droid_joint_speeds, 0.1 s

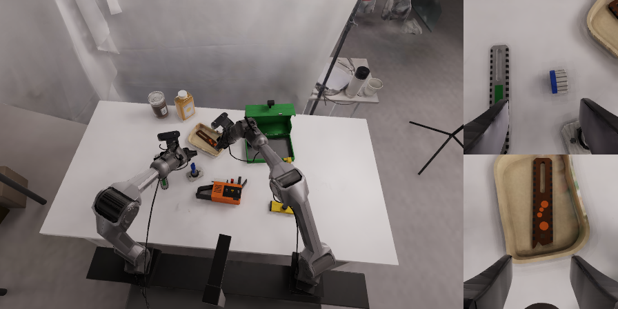R joints 47 138 -124 12 55 -24, 482 34 116, 31 39 -87, 78 -63 -1, 49. L joints -27 95 -63 35 46 -65, 376 225 134, 48 25 -84, 32 -94 -9, 57. Camera -150 -30 1059, 51 2 -86, 6 -100 1

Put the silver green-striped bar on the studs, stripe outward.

[0.00, -0.01, 0.02, 0.00, -0.01, 0.00, 0.50, 0.51, 0.23, -0.38, -0.56, 0.24, 0.77, 0.40]
